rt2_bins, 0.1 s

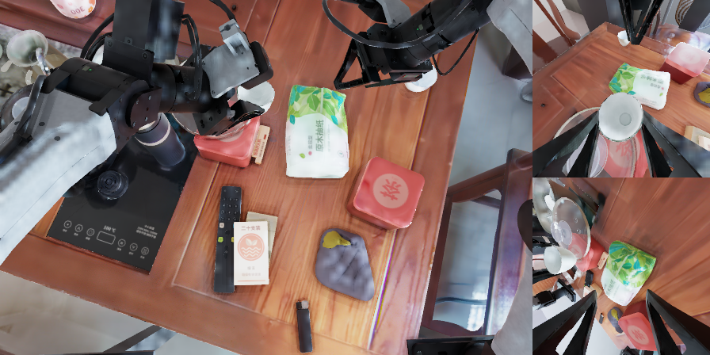R 434 -126 141, -4 52 -86, 28 -82 -51, 66. L 412 38 145, 27 -70 -66, -95 -31 -6, 54. Camera 163 30 626, 25 -3 -97, -4 -100 2

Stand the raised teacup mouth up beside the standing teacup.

0 125 135 128 129 130 129 84 126 118 125 126 122 119 127
